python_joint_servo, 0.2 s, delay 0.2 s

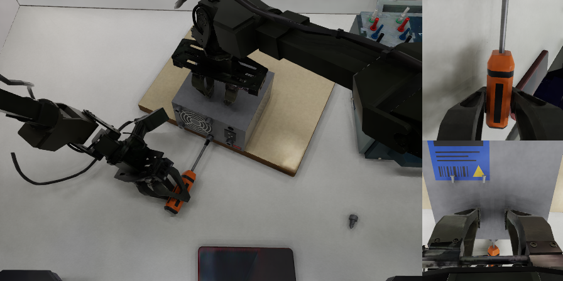R joints 36 32 -9 -1 66 62, 388 6 124, 1 2 -100, -43 -90 -2, 28. L joints -13 29 41 -63 54 64, 228 83 39, -30 -68 -67, -28 -61 74, 24. Camera 22 -6 677, 44 4 -89, 2 -100 -4
right.servo_j([0.625, 0.552, -0.148, -0.012, 1.155, 1.080])
right.gripper.move(0.028)
left.servo_j([-0.219, 0.514, 0.713, -1.108, 0.940, 1.122])
left.gripper.move(0.024)

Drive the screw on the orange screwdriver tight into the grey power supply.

right.servo_j([0.637, 0.576, -0.143, -0.011, 1.159, 1.090])
right.gripper.move(0.030)
left.servo_j([-0.252, 0.488, 0.702, -1.084, 0.892, 1.064])
left.gripper.move(0.000)
